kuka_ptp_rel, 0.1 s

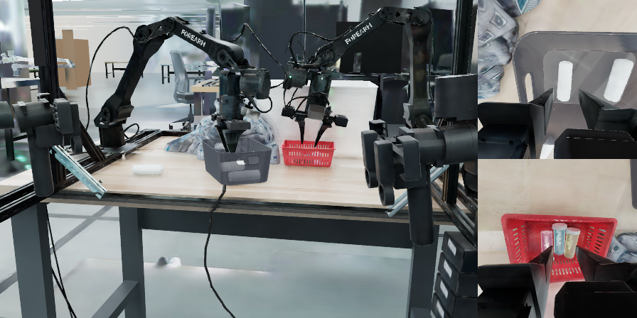R joints 4 95 59 -45 0 -90, -7 -143 68, 0 16 -99, -3 99 15, 33. L joints -16 124 98 -64 1 -46, -130 66 64, 0 0 -100, -89 -46 0, 36. Camera -1329 -149 316, 96 15 -22, 16 -99 0

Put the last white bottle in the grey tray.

R: PTP_REL {A1 2.33, A2 -2.62, A3 1.45, A4 -3.37, A5 0.12, A6 -1.85}
R: GRIP(33.5)
L: PTP_REL {A1 -1.31, A2 -3.60, A3 -2.32, A4 -1.60, A5 0.03, A6 0.45}
L: GRIP(40.8)
